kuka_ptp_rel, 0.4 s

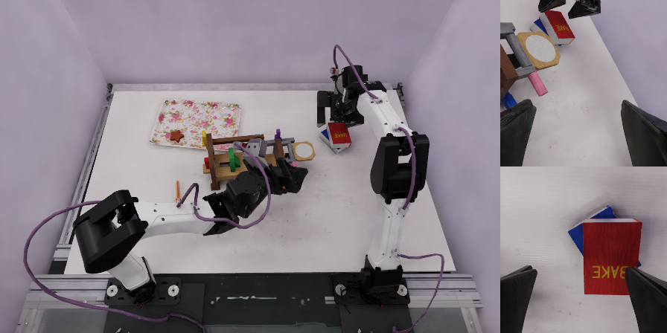R joints 5 124 109 -46 -3 4, 505 -253 104, 49 9 -87, 4 -100 -8, 85. L joints -61 90 47 37 -24 -41, 268 -86 202, 79 -60 -10, -42 -66 62, 86. Camera -189 24 952, 53 -1 -85, 0 -100 0

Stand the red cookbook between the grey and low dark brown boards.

R: PTP_REL {A1 -0.10, A2 -0.05, A3 -0.07, A4 0.10, A5 -0.03, A6 -0.11}
R: GRIP(86.0)
L: PTP_REL {A1 0.47, A2 -0.57, A3 0.41, A4 -1.13, A5 0.79, A6 1.44}
L: GRIP(86.0)
